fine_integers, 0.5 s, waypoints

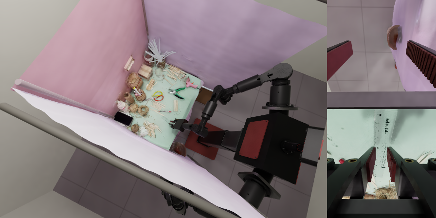R 500 82 43, 44 1 -90, 8 100 5, 20. L 368 478 180, -1 1 -100, 2 -100 -1, 86. Camera 531 206 1232, 7 -18 -98, -91 -42 1
50047,8189,4272,1170,26881,386,2012,36792,47820,18024,-31291,-237,192,8560

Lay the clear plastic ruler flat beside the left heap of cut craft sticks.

54099,11845,3187,322,26995,1510,1530,36939,47645,18150,-31304,-200,197,8560
